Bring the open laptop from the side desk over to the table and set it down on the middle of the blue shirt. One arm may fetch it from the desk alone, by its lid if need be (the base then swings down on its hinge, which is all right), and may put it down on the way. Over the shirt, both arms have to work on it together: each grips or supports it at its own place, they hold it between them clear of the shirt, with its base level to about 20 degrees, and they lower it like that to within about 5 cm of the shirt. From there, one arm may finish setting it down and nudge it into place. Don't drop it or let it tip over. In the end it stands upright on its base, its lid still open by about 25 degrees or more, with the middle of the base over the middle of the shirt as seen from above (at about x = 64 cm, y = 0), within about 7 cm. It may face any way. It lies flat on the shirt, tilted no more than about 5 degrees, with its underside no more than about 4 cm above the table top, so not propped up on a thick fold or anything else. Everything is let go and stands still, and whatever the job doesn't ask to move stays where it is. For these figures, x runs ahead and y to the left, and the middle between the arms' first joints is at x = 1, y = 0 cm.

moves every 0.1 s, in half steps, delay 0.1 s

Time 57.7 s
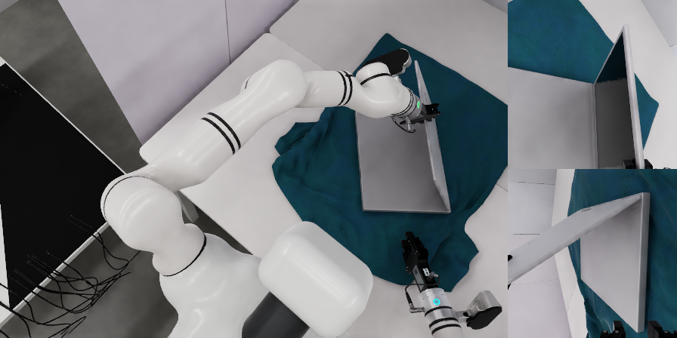C567 R592737304492537592499593462030e593665192 L603707369561576524579438496010e504627335

R505504496 L492516491
R506504498 L492516491
R506502498 L492516491
R506502498 L492516491
R506502498 L493514492
R507504496 L492514494
R506504498 L493512492
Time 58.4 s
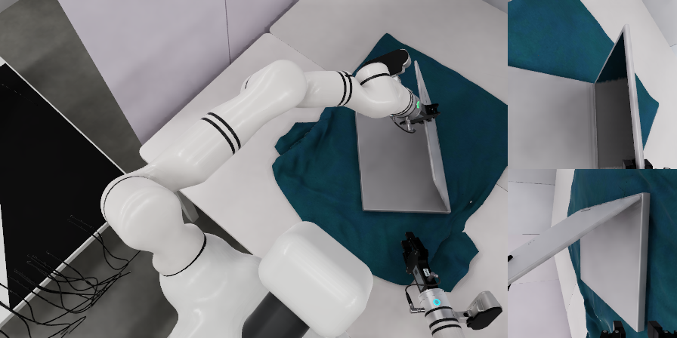C567 R592737304493538592499593462030e593665192 L603707369561576524579438497010e504627335

R505504496 L495512494
R505504496 L495510494
R504504499 L495510494
R504502499 L495510494
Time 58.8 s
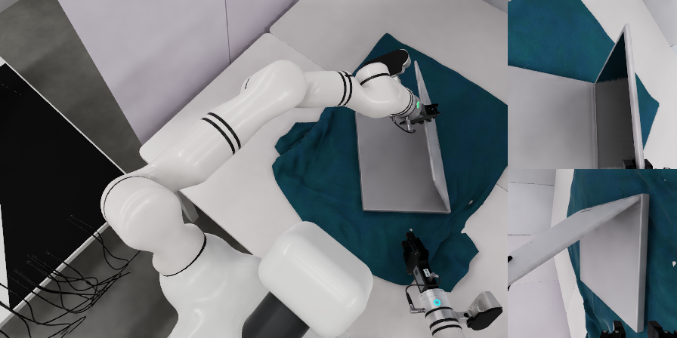C567 R592737304493538592499592462030e593665192 L603707369561576524579438497010e504627335

L495510494
L495510494
L493512492
L493512492
L493510495
L493510495497502503536
L492510494497500503536
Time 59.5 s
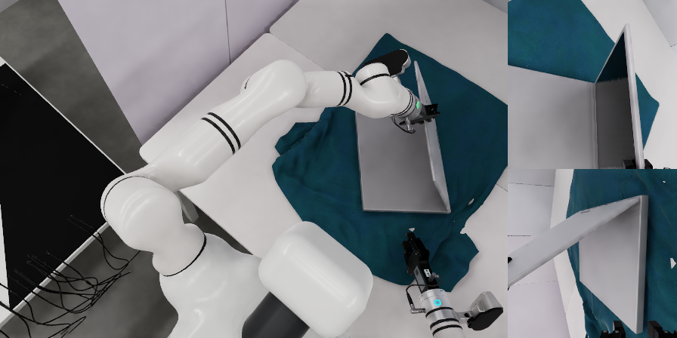C567 R592737304493538592499592462030e593665192 L603708369561576524579438497014e504626335

L489502494498500501527
L489494491501502502509
L476472491
L466456485
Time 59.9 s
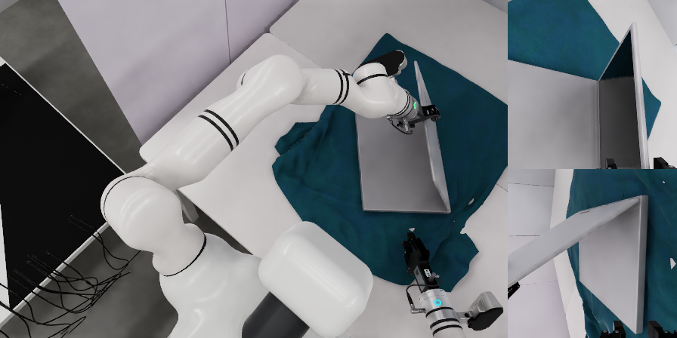C567 R592737304493538592499592462030e593665192 L601707367560577523579438500045e502623336

L455438489
L451432487
L455436489
L462444491
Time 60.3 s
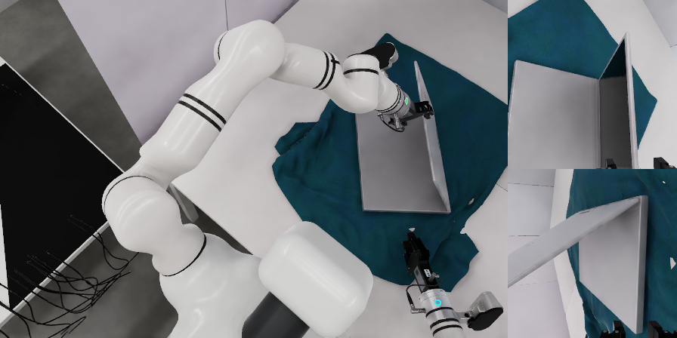C567 R592737304493538592499592462030e593665192 L592696364560577523579439499045e495609340

L478470496
L493490501
L496504501
L496504498
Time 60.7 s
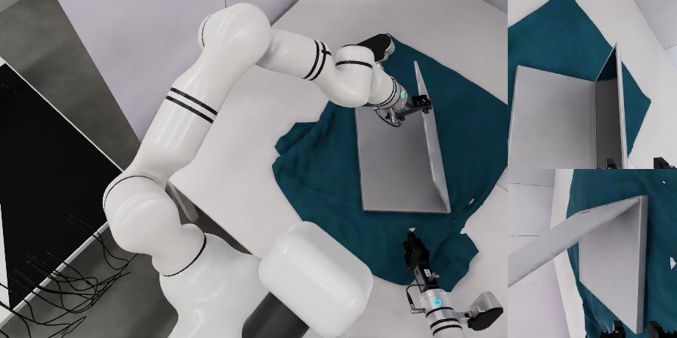C567 R592737304493538592499592462030e593665192 L589690363561576523579438498045e491602340

L496504498
L496504498
L496504498
L496504498
L496504498
L496504498
L497504500
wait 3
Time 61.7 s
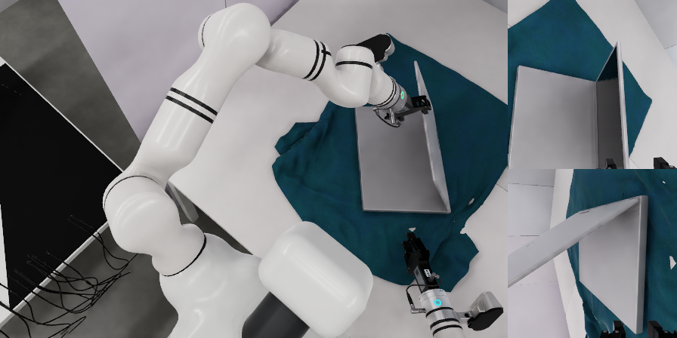C567 R592737304493538592499592462030e593665192 L588690363560576523579438498045e491602340

hold
hold
hold
hold
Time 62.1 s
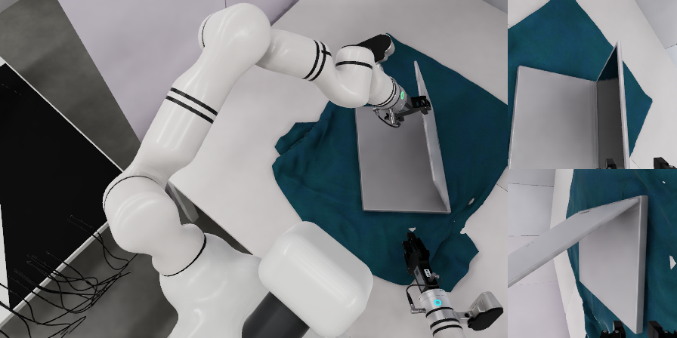C567 R592737304493538592499592462030e593665192 L588691363560577523579439498045e491602340

hold
hold
hold
hold
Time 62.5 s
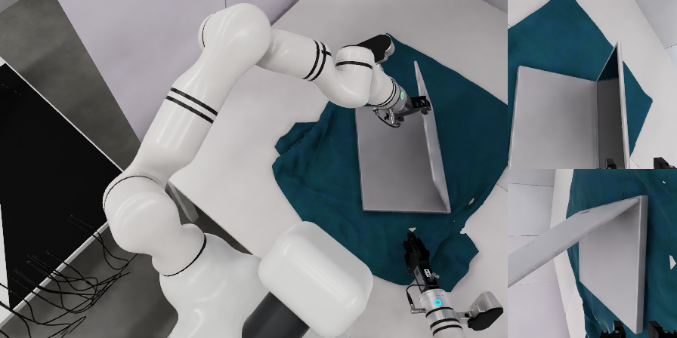C567 R592737304493538592499592462030e593665192 L588691363560577523579439498045e491602340

done
